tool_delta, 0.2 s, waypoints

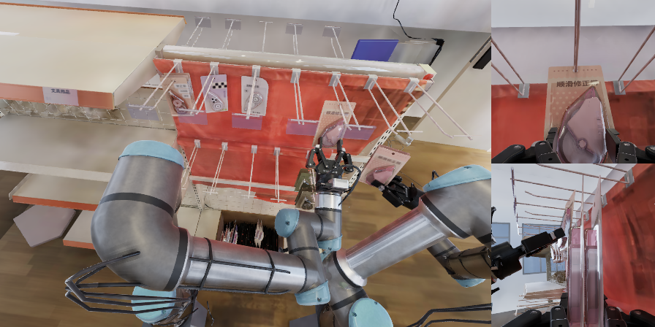R 483 592 432, -88 -18 45, 44 8 89, 33. L 285 460 483, 12 -41 90, 99 4 -11, 57. Camera 1478, 3 77 64, 100 -3 0

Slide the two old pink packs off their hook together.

R500500500500500500487 L490501516500502500522
